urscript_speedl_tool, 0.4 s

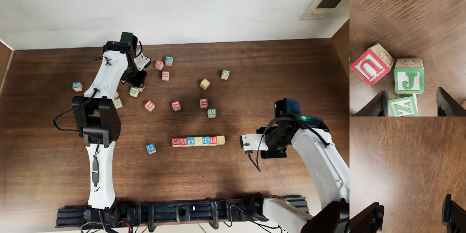R 312 702 151, 0 100 0, -6 0 100, 61. L -163 736 437, 4 99 12, 90 2 -44, 45. Camera 794, 0 93 36, 100 0 0

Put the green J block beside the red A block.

speedl(in_tool([0.000, 0.000, 0.000, 0.00, 0.00, 0.00]), a=5) # right
rq_move(100) # right
speedl(in_tool([-0.008, 0.002, 0.043, -0.03, -0.06, 0.02]), a=5) # left
rq_move(140) # left
